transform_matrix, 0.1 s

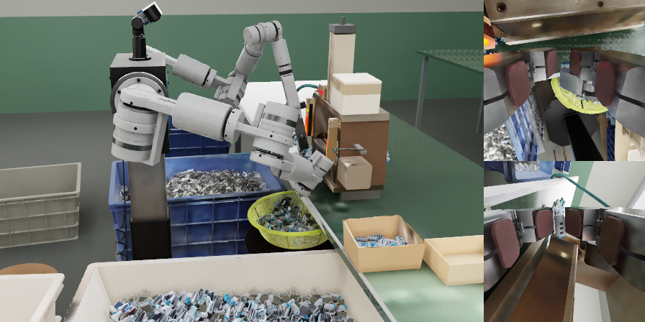R 555 88 80, 21 97 -15, -22 19 96, 18. L 583 86 129, 23 -18 -96, -19 -97 13, 30. Camera 84 -1769 769, 13 93 -34, 99 -14 0
right matrix: -0.953 -0.224 0.206 0.555 0.164 0.193 0.967 0.088 -0.256 0.955 -0.147 0.080; gripper: 0.018
left matrix: 0.954 -0.190 0.231 0.583 -0.152 -0.973 -0.175 0.086 0.258 0.132 -0.957 0.129; gripper: 0.030

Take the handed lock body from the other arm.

right matrix: -0.956 -0.239 0.172 0.547 0.125 0.200 0.972 0.085 -0.266 0.950 -0.161 0.082; gripper: 0.017
left gripper: 0.040
